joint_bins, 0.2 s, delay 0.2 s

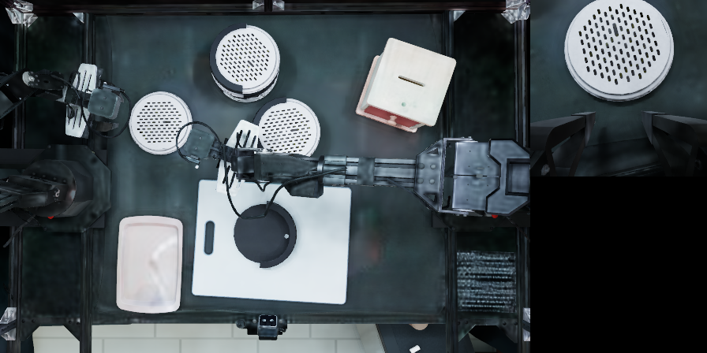R joints -5 29 -6 -13 41 24, 75 93 61, 16 42 -89, -94 34 -1, 6. L joints 78 -16 59 -30 50 109, 176 347 42, -8 -39 -92, -98 22 -1, 50. Camera 2 -5 867, 3 1 -100, 0 -100 -1

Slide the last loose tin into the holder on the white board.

123 135 118 133 125 118 19 128 128 128 128 128 128 208
